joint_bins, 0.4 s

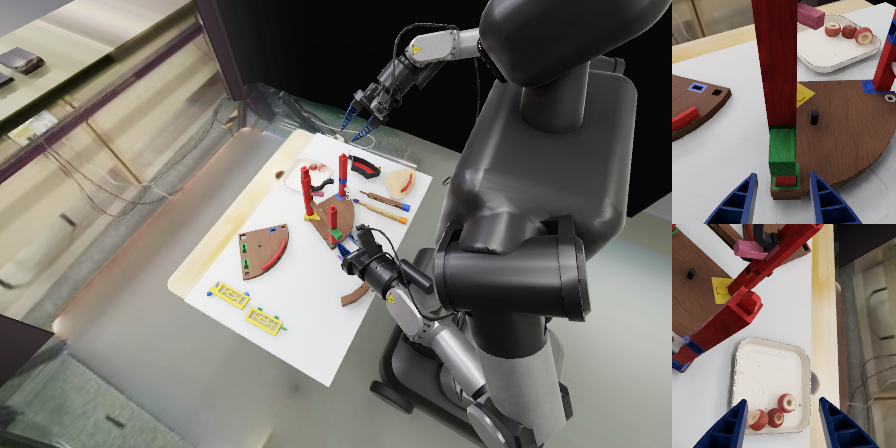R joints -15 -77 22 -105 69 -41 -14, 412 -224 239, 39 65 -65, 81 8 57, 42. L joints 30 24 -35 -119 -34 12 58, 277 61 121, 82 -41 -40, -45 -89 0, 31. Camera 104 436 910, 24 -45 -86, -88 -47 0

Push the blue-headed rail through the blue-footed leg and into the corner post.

211 99 96 81 135 187 156 104 128 128 128 128 128 128 128 76
